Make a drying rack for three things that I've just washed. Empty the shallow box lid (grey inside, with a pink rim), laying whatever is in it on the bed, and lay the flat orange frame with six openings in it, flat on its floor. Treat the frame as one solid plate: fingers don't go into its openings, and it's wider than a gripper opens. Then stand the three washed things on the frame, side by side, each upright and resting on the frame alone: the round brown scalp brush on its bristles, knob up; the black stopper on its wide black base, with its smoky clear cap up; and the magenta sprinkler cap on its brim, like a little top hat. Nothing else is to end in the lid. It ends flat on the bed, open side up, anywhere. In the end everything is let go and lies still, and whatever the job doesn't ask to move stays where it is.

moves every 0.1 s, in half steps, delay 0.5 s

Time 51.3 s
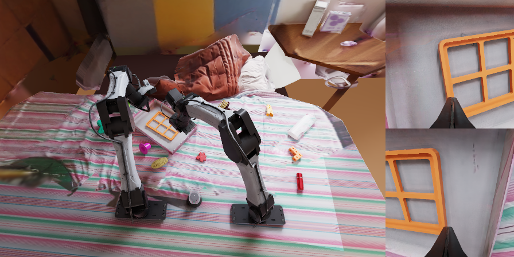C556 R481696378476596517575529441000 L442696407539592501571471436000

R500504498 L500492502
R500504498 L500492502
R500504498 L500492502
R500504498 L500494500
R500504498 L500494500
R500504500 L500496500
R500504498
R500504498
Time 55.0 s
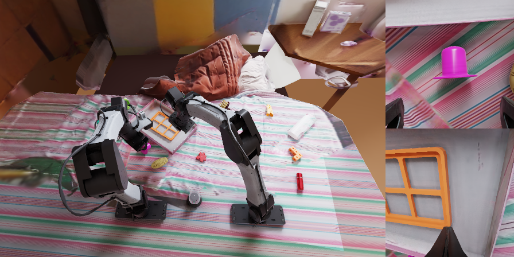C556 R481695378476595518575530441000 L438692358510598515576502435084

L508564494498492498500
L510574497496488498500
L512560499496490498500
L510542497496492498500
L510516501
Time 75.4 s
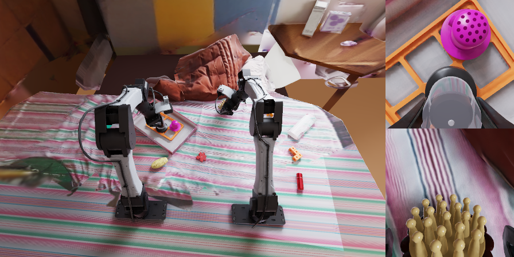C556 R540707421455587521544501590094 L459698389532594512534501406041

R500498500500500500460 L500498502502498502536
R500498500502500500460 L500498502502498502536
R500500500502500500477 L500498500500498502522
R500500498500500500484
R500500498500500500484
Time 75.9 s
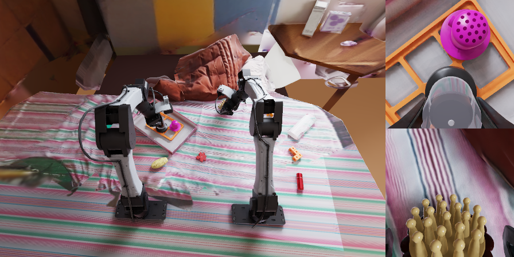C556 R540707421455587521544501590094 L459698389532594512534500406041

R500500498500500500484
R500472498 L500474500
R500446498 L498450500
R464418500491518510490 L498402504508492494500
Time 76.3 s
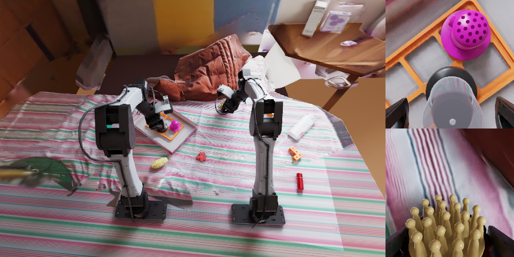C556 R540707421455587521544501590067 L459698389532594512534501406075

R426398510483534519490 L498366506515486485500
R400414505466554532490 L504356508526468465489
R392440506452566541490 L507362512537452444489
R404480499436576547490 L521390511534442430487
R416498496426580548490 L538422494522442421492
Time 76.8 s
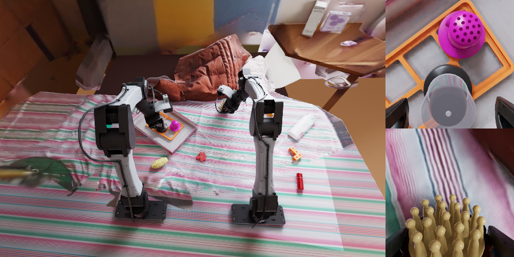C556 R540704419455588517544505590067 L459694389532594510535498406075

R420494494422582548490 L560466497516444415492
R418480496424582550490 L570498500511444411500
R414472496424580550490 L568550499500450416500
R413474492421578552490 L566596495486458423500
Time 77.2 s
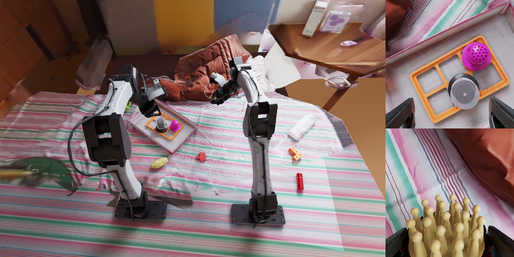C556 R525691420448584516561523576067 L458673394542584535551511414063

R413474484414578550490 L548600500475472445500
R413464482412578549490 L533590510466480468500
R409434483418576544490 L512562509473486485500
R405414485424574544490 L502536504486490495500
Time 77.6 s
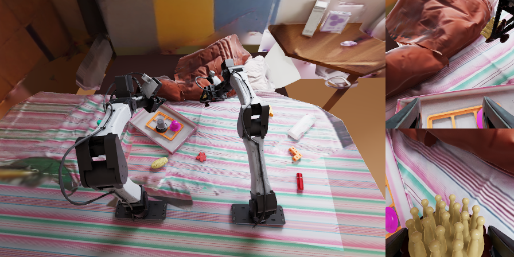C556 R513692420436576511575558533067 L465663401553548570575510435054

R419416486438560535490 L498518502494494498500
R435430483447548529490 L498518500494496500500
R467448490465530518490 L500518498
R492456494479520511490 L500518498
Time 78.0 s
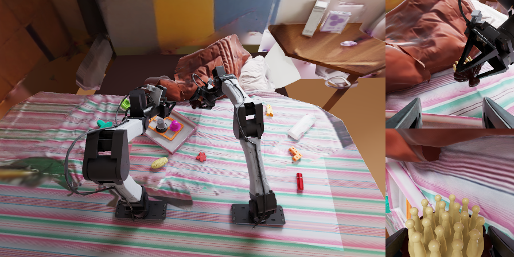C556 R498697420425566511563575479067 L473673402556536574582486444054

R504456500492510506490 L500516498
R506456502500506504490 L500514498
R506454502504504504490 L500512496
R506454502506502504490 L500508496
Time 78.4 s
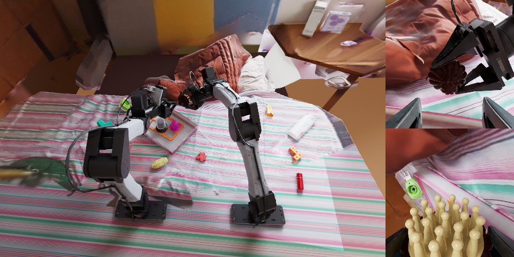C556 R484691418419557515540572443067 L474674403555537575583483447054

R506458502506502504490 L500506496
R504468500506500502490 L500506496
R502488500 L500506496
L500506496
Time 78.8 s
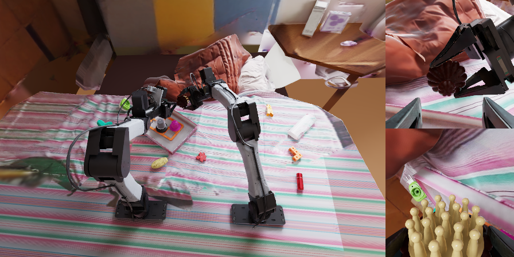C556 R483691417419557515535567435067 L473675403554538575584483448054

R500510500 L500504498
R500508498
R500508498
R500510500
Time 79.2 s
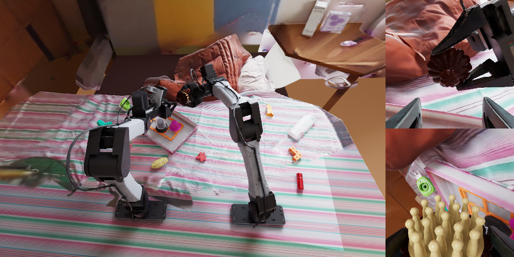C556 R483685417418555517534570437067 L473675403554538575584483448054

R500508500
R500508500
R500508500
R500508500
R500506500
R500506500
R498506500
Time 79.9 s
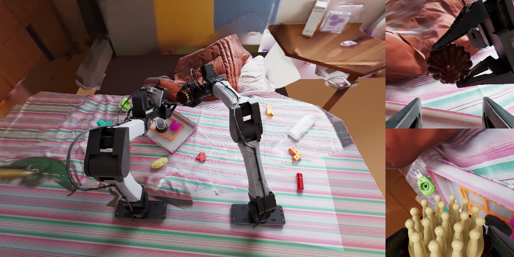C556 R483685417418555517534570437067 L473676403554539574584483448054

R500506500
R500506500
R500506500
R500506500
R500506500 L511508515
R500504500 L522518531
R500506500 L535522550
R500504500 L537510564506498500500
R500504500 L529486563510496499500
R500504500 L519478551510494499500
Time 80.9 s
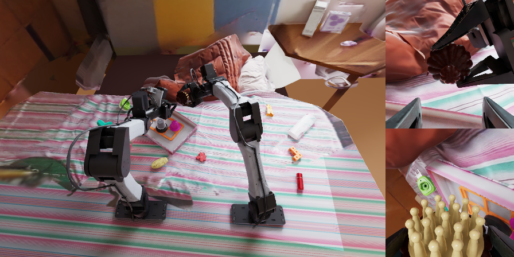C556 R483685417418555517534570437067 L473676403554539574584482448054

R500504500 L508472538510494499500
R500504500 L504468532510494497500
R500504500 L501468526510496497500
L501466524510496497500
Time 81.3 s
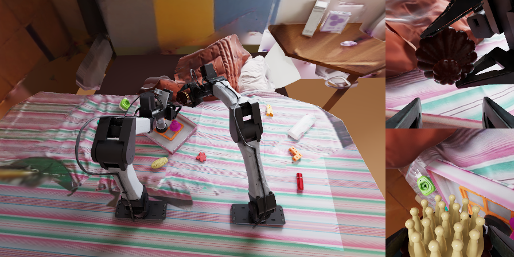C556 R483685417418555517534570437067 L479685407556542571582481447054

L501466524510496499500
L501468522510498499500
L503474518508498500500
L501486510
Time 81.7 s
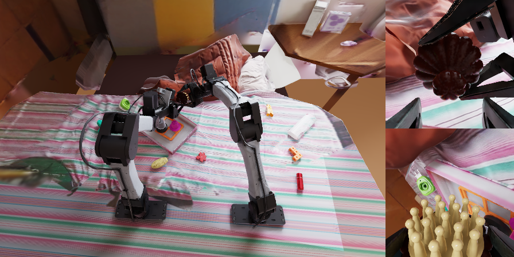C556 R483685417418555517534570437067 L480686410555542572583481447054

L500494504
hold
hold
hold
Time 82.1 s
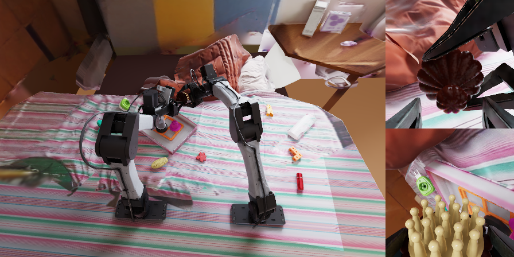C556 R483685417419555517534570437067 L480683412555540574583482448054

L500500500500500500460
L500498500500500500460
L500498500500500500478
L500498500500500500486
